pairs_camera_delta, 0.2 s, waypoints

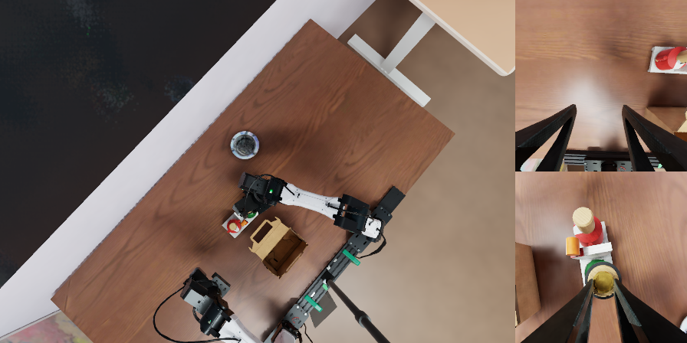R -33 132 1238, -41 42 81, -58 -80 12, 28. L -159 390 1122, -18 -3 98, 67 -73 10, 60. Camera 1345, -1 -13 -99

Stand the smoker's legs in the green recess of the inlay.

R: position x=+3 y=+6 z=-2 rotation rx=-1.6 ry=-0.7 rz=-1.2 grip=-11 | L: position x=+0 y=+0 z=+0 rotation rx=+0.0 ry=+0.1 rz=-0.1
